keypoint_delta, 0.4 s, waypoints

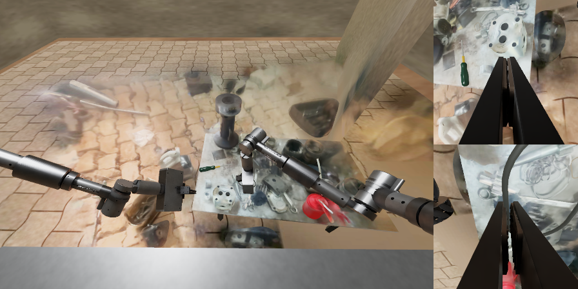R 151 761 417, 17 99 3, 10 -4 99, 2. L -108 688 350, 56 77 32, 1 37 -93, 0. Base. Camera 920, 0 74 67, 100 0 0

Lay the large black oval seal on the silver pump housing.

R429512480502499516495499507 L500500500 B500500500
